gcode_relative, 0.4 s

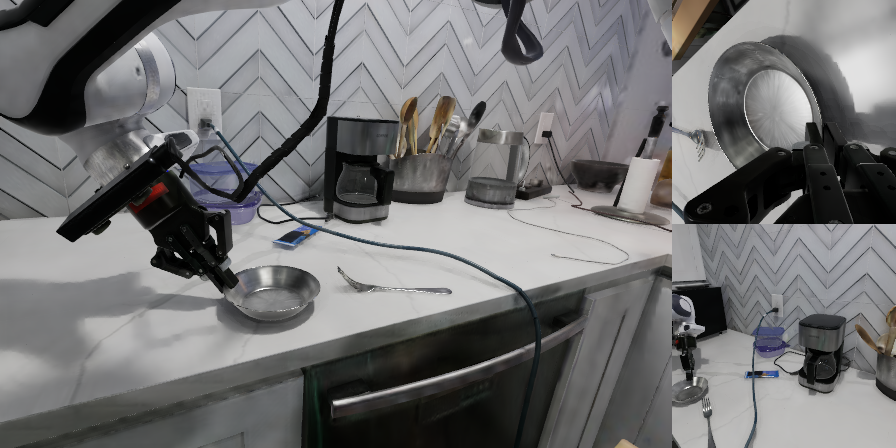R 502 206 34, -37 -48 -80, 48 64 -60, 5. Camera 52 327 269, 79 -53 -31, -54 -84 5

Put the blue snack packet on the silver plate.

G91 G1 X-0.2 Y-0.8 Z0.0 A-0.3 B-0.1 C-0.2 S25.6
